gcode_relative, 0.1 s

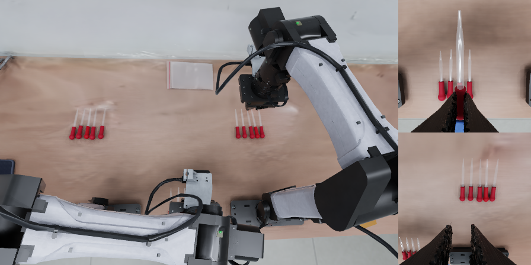R 255 -163 163, -1 0 -100, 1 -100 0, 22. L 19 -6 107, 32 3 -95, -6 -100 -5, 9. Camera -5 29 717, 32 -9 -94, -4 -100 9

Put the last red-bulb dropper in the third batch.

T1 G91 G1 X0.0 Y0.0 Z0.0 A0.0 B0.0 C0.0 S22.8
T2 G91 G1 X-2.2 Y-4.0 Z-10.2 A-0.1 B2.6 C0.6 S2.5
